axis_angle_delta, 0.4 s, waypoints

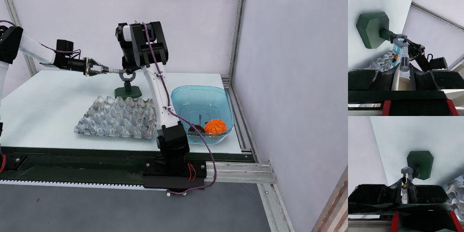R 504 -63 123, 55 -3 -83, -83 -13 -54, 12. L 468 45 144, 28 -93 -25, 34 -15 93, 24. Camera -552 -333 565, 84 5 -55, 5 -100 0

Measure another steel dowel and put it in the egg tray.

right position: 0.2 -0.7 0.0; rotation: -0.76 -0.08 -0.65 1.7; gripper: 0.0
left position: 0.1 0.0 0.0; rotation: 0.29 -0.93 -0.23 21.5; gripper: 0.0
